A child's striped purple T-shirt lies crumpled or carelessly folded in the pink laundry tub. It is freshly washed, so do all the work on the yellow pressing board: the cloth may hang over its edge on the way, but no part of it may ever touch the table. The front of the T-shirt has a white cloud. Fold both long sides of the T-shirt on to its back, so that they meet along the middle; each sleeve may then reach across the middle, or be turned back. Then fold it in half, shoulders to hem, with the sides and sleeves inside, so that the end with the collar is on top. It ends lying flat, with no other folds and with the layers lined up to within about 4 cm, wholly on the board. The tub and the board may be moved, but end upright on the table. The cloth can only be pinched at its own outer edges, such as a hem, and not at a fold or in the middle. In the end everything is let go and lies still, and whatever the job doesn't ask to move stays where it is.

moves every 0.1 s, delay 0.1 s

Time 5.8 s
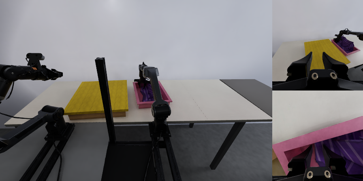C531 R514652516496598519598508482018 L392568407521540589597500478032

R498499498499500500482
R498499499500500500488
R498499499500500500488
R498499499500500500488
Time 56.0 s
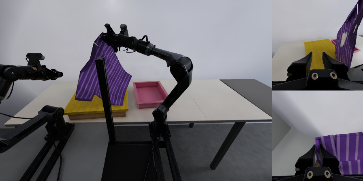C531 R447525443418487556515589543012 L392568407520540589597500478032

R469520515497500498490
R469522515497501498490
R470523516497501497490
R473527517496502497490
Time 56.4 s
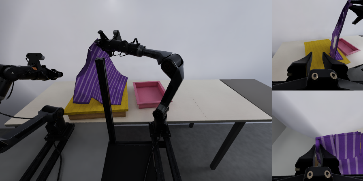C531 R436535449418493557520590539012 L392568407520540589597500478032

R475531519496503497490
R477534520496504496490
R478536521496504496490
R478537521496504496490
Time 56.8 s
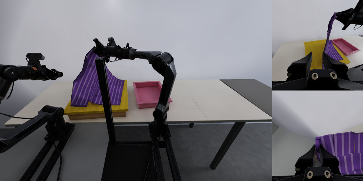C531 R429547456420501559526590534012 L392568407520540589597500478032

R477537521496504496490
R476539522496504496490
R476541522496504496490
R475543523495503496490
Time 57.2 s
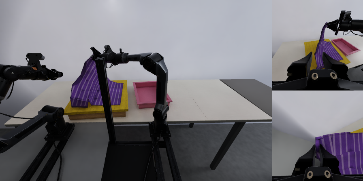C531 R421564465423510563534590527012 L392568407520540589597500478032

R474544523495502495490
R472546520492499495490
R470548517489496495490
R469552514484493496490
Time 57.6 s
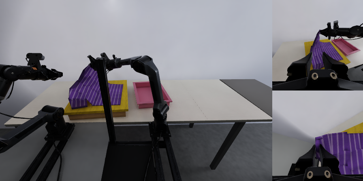C531 R412579472425519563540589521012 L392568407520540589597500478032

R467555512480490496490
R466557510478489497490
R466558509477488498490
R462554511481488501490
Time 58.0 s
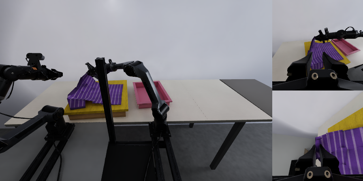C531 R400601479420536548543590505012 L392568407520540589597500478032

R458549513484488504490
R453539518494491510490
R453530519501495513490
R466517513504498512490
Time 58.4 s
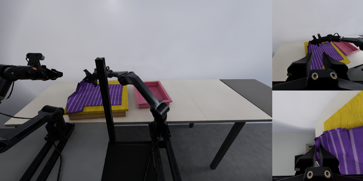C531 R385618487413532538535594501012 L392568407520540589597500478032

R483506502502498507490
R492499495500498502490
R496501493
R496502492
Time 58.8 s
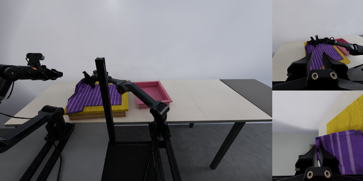C531 R381619490412526539529596503012 L392568407520540589597500478032

R496502492
R496502492
R497502494
R498501496
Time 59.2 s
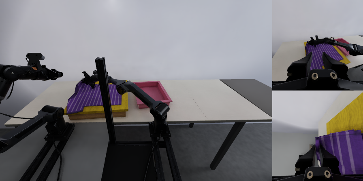C531 R381619489411526538529596502012 L392568407520540589597500478032

R499501498
hold
hold
hold
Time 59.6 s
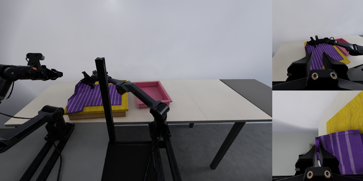C531 R381619488411527537530596502012 L392568407520540589597500478032

hold
hold
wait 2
R500500500500500500514
R500500500500500500506
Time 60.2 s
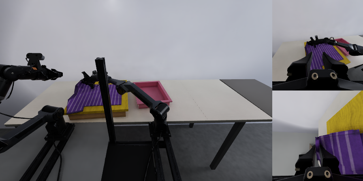C531 R381619488411527537530596502014 L392568407520540589597500478032

hold
hold
hold
hold
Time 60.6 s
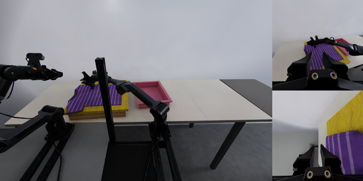C531 R380619488411527537530596502018 L392568407520540589597500478032

hold
R500499500500500500514
R500497500500500500514
R509475494505498495508
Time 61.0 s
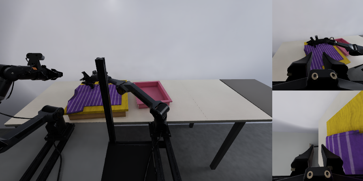C531 R380619488411527537530595502030 L392568407520540589597500478032

R518453488509496491500
R533441481511494486500
R544435478512494484500
R557452475510494481500
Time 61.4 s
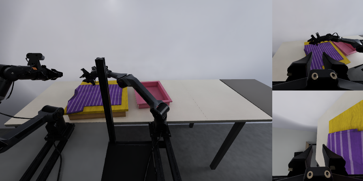C531 R388605481413537533543590512031 L392568407520540589597500478032

R566471475508495479500
R570484474507495478500 L503511517488495494500
R571488473508495479500 L506523534476489487500
R571488472509495480500 L509531546468483482500
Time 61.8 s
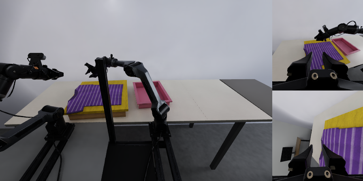C531 R406598472421553530560578520031 L393570410519546587598496480032

R571486472509495482500 L509532550467480481500
R571486472510495483500 L510530552469478480500
R571486472511495484500 L512530553470477480500
R570487472511495485500 L513532556472474480500
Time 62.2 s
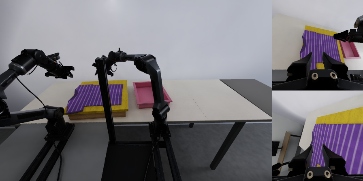C531 R429594461431566530573561531031 L395582427513574565596475509032

R570487472512496485500 L514534558473472481500
R570487471512496486500 L514535561476470481500
R570488471513496486500 L514536562478468482500
R570488472514496487500 L513537563481467483500
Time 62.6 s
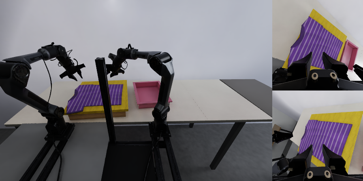C531 R454588448442573536580542543031 L401597449512592538579468553032

R570489472514497488500 L513535562484466484500
R570489472515498489500 L513535562487466485500
R570490471516498489500 L513535563488466485500
R569490471518499491500 L513535563491466486500
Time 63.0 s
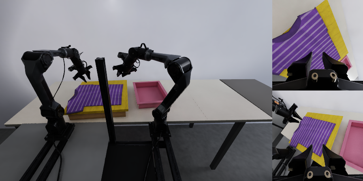C531 R477584438450574545582523552031 L405610470515596525548471583032

R569490471519499492500 L513535563492466486500
R569490471520500494500 L513535562494465486500
R568490471521501495500 L513534563495465486500
R545494482515501497500 L509521541497476490500
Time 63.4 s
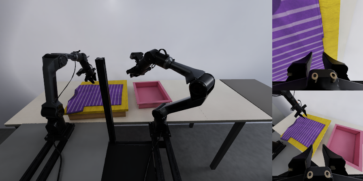C531 R500580427454565561583506556031 L410624492518596523509475596032

R523498492508501498500 L505508520499488494500
R507501499503501499500 L501498505500496497500
R503502500 L500495502
R502502500 L500496501
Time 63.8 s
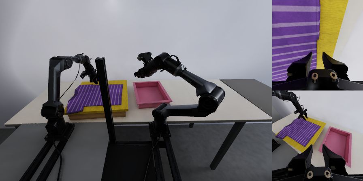C531 R506578425456561566583500555031 L411627496520595523498477597032

R501502500 L501496500
L501497500
L500497500
L500497500
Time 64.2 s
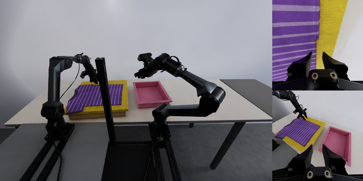C531 R506579425456561566584500555031 L411627497520595524497476597032

L500498499
hold
hold
hold
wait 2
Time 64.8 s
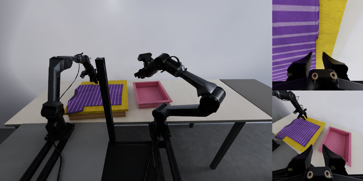C531 R506579425456561566584501555031 L411626497520595524497476597032

hold
hold
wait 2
L500504499
L501507499
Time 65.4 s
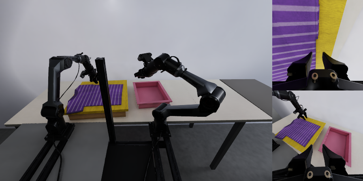C531 R506579425456561566584501555031 L411626497520595524497476597032

L501506499
L501507500
L502508501
L502507502
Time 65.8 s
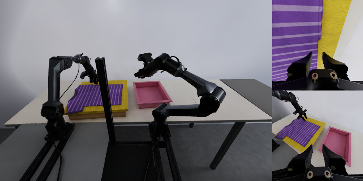C531 R506579425456561566584501555031 L411628495520595522497478597032

L502507502
L502507503
L502507503
L502508503
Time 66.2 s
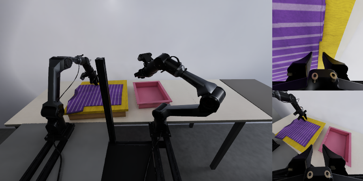C531 R506579425456561566584501555031 L411630495520595523496478597032

L502510503
L501509503
L501510502
L501513502
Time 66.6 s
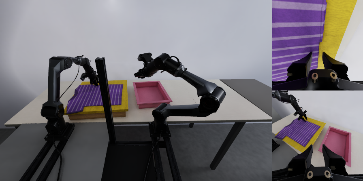C531 R506579425456561566584501555031 L411631495520595524495477597032

L502513502
L502513502
L501516502
L500500500500500500500
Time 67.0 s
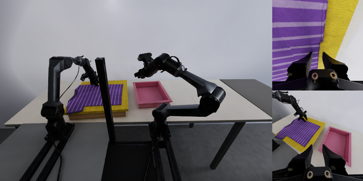C531 R506579425456561566584501555031 L411632495521595524495476597032

L500500500
L501502500
L501502500
L501502501500502501500
L502501502500502502500
L502501502500502502468
L501501503500502502468
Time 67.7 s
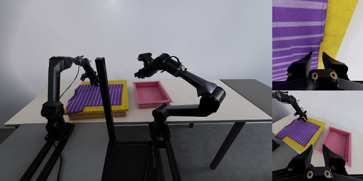C531 R506579425456561566584501555031 L411632495521595524495476597017

L501502503500502502483
L500502503500501501489
L500503502500501501489
L500503502500501501489
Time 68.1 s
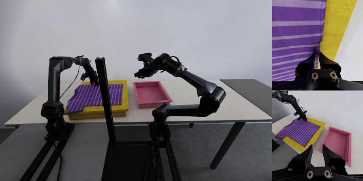C531 R506579425456561566584501555031 L412632495521595524496476597012

L500502502
hold
hold
hold
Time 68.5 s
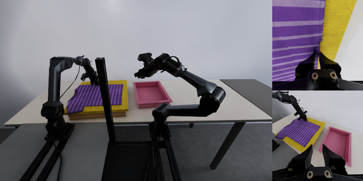C531 R506579425456561566584501555031 L412632496520595524496476597011

hold
L500481497509500501490
L500461494517499502490
L501446490524499502490
L501439489527499501490
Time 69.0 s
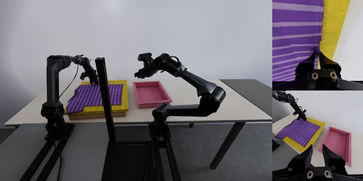C531 R506579425456561566584501555031 L412624493519592536497464593011

L501442482527500500490
L501447475526500499490
L501461464524500499490
L502473456521501499490
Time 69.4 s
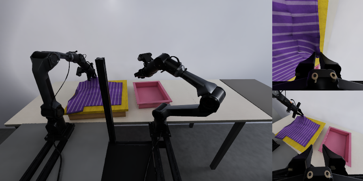C531 R506579425456561566584501555031 L412608486519580557498443582011

L502493453516501499490
L502508453513502498490
L502524460509502499490
L501535466506502500490
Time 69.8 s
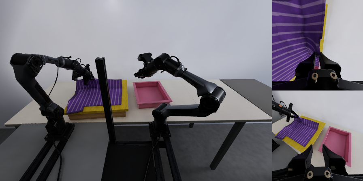C531 R506579425456561566584501555031 L413609468521570568499430572011

L501523481504500499490
L500508492504500499490
L500496500504499499490
L500494502504500499490
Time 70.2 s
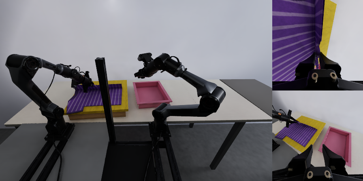C531 R506579425456561566584501555031 L413616463522569569500430571011

L500496501
L500497500
L499498500
hold
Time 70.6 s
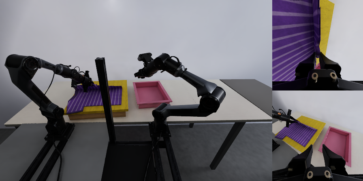C531 R506579425456561566584501555031 L413615463522567571500428569011

hold
hold
hold
hold
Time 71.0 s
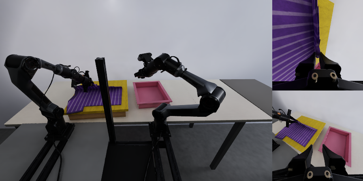C531 R506579425456561566584501555031 L413615463523567571500427569011

hold
hold
hold
hold
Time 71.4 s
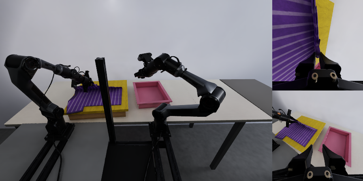C531 R506579425456561566584501555031 L413615463523567571500427569011

L500500500500500500514
L500500500500500500506
hold
hold
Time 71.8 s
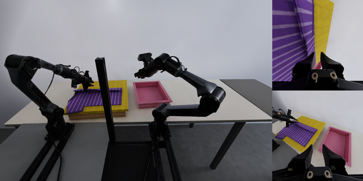C531 R506579425456561566584501555031 L413615463523567571500427569019

hold
hold
hold
L500498500500500500514
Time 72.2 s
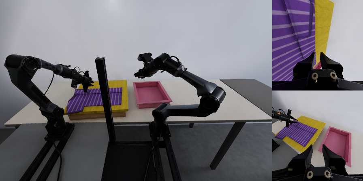C531 R506579425456561566584501555031 L413615463523567571500427569017

L500497500500500500514
L500491492502510511508
L501487484505520521500
L502489477505528529500
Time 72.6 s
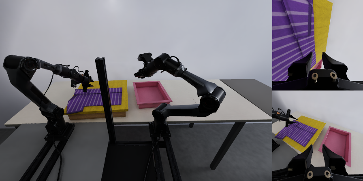C531 R506579425456561566584501555031 L413613462523566571506426567031

L503493474504531532500
L502501472502532534500
L502506472501532534500
L501510472500533534500
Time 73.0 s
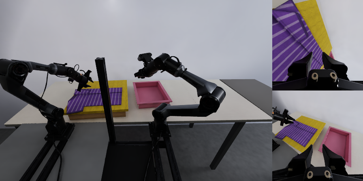C531 R506579425456561566584501555031 L414610453524571567556434550031

L500513472499533533500
L500514473499533533500
L500514473499534533500
L499513474499534532500
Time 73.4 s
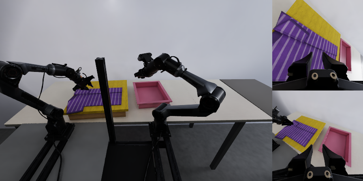C531 R506579425456561566584501555031 L415613444521578559589460522031

L498513474499534532500
L498513475499534531500
L498512476499535531500
L497511477499535530500
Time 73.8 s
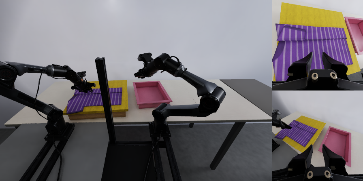C531 R506579425456561566584501555031 L415617436516584551598491483031

L497511477499535530500
L497511478500535529500
L496510479500536529500
L496509480500536529500
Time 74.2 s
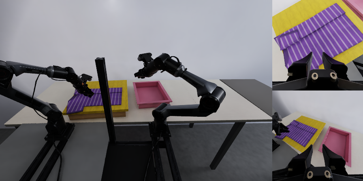C531 R506579425456561566584501555031 L416620429510588546581519445031

L496509481500536529500
L496509482501536528500
L495509482501536528500
L495509483502536528500
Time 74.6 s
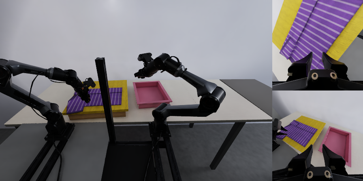C531 R506579425456561566584501555031 L416622422504590544543538418031

L495509483502536529500
L495507490502523521500
L494504496501511513500
L493502501501503507500
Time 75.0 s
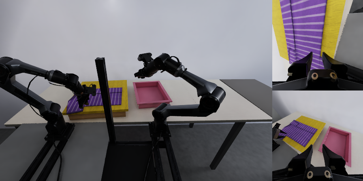C531 R506579425456561566584501555031 L417624418500589546507545411031

L494501502501501505500
L494501501501500504500
L495501501500499504500
L496501501500499503500
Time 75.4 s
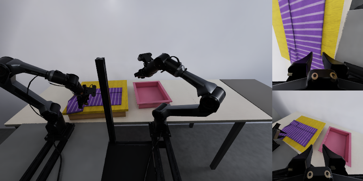C531 R506579425456561566584501555031 L416624418498589546505546411031

L498501501
hold
hold
hold
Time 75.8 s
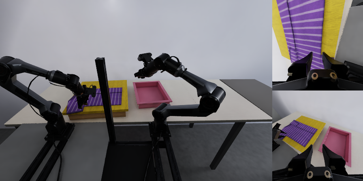C531 R506579425456561566584501555031 L415625418496589546505546411031

hold
L502502501
L503505502
L504505502
L505506502
L505507502
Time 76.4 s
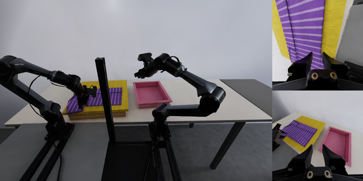C531 R506579425456561566584501555031 L415626419495589546505546411031

L505506502
L504507502
L504508502
L503508501
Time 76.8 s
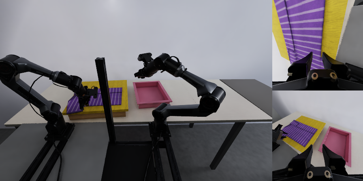C531 R506579425456561566584501555031 L416628419495589546505546411031

L503508500
L502509500
L502508500
L502508500
